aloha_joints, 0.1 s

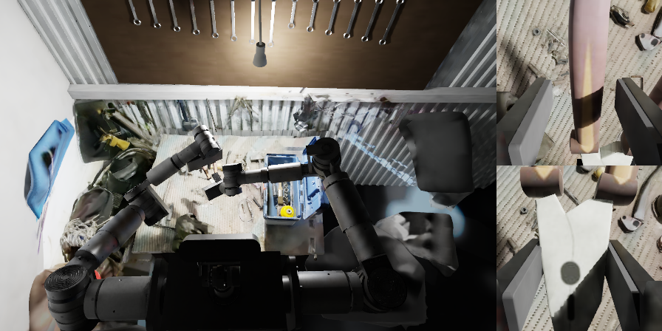R joints 3 104 -14 -76 59 61 74, 503 66 177, 54 28 -79, 47 -88 1, 30. L joints -146 -103 145 -73 -33 113 -87, 563 116 207, 12 7 -99, 44 -90 -1, 32. Camera -138 -50 1319, 54 -2 -84, -3 -100 1
[-2.551, -1.798, 2.528, -1.270, -0.570, 1.980, -1.519, 0.40, 0.049, 1.808, -0.251, -1.321, 1.033, 1.065, 1.288, 0.38]

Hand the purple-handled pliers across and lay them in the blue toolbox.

[-2.578, -1.796, 2.511, -1.269, -0.586, 2.001, -1.510, 0.39, 0.052, 1.808, -0.247, -1.321, 1.033, 1.062, 1.288, 0.00]
